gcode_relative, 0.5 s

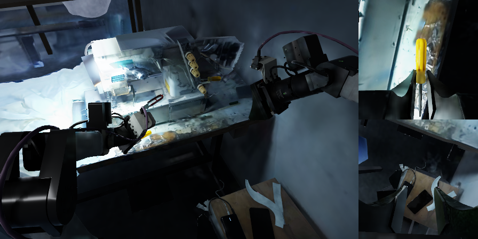R 377 -106 204, 47 49 -73, 65 -76 -10, 42. L 395 263 68, 64 -53 -56, -77 -52 -38, 15. Camera -105 122 664, 70 0 -71, 0 -100 0

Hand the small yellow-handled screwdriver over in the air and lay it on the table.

T1 G91 G1 X25.6 Y44.6 Z-29.7 A3.3 B-3.2 C11.9 S41.4
T2 G91 G1 X11.4 Y-34.1 Z2.0 A5.0 B-7.7 C-9.4 S0.0
